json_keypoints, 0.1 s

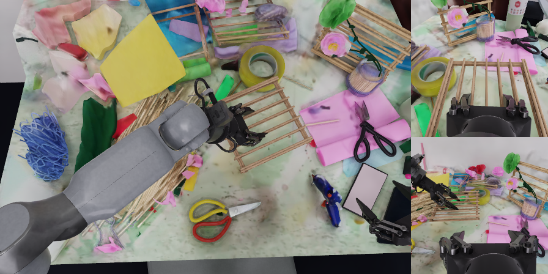R 298 -327 220, 79 22 -56, 26 -96 -1, 89. L 521 -142 93, 18 -68 -71, -96 -26 1, 63. Camera 266 35 960, 27 -4 -96, -16 -99 -1
{"right": {"points": [202.9, -353.6, 287.3, 284.0, -273.9, 220.4, 312.6, -379.5, 218.8]}, "left": {"points": [499.9, -60.1, 177.6, 481.1, -153.2, 93.2, 561.4, -131.2, 92.2]}}

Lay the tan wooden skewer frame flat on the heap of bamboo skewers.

{"left": {"points": [499.0, -62.1, 180.6, 499.8, -150.1, 96.3, 540.8, -139.0, 95.8]}}
